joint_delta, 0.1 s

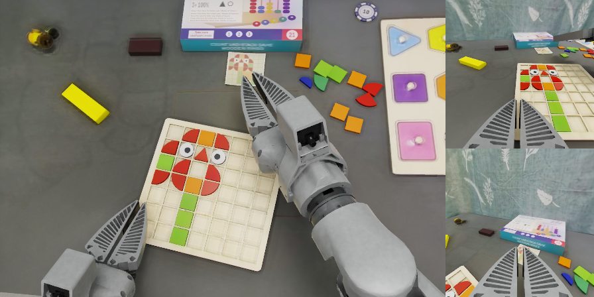R joints -88 -5 -25 -115 6 -42 0, 604 61 74, 81 44 -38, 45 -89 -5, 10. L joints 139 35 -9 -145 -36 31 17, 394 235 19, 81 -13 -58, -16 -99 0, 6. Camera 338 35 623, 27 11 -96, 9 -99 -9

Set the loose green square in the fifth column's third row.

R500500500500500500500522 L500500500500500500500496
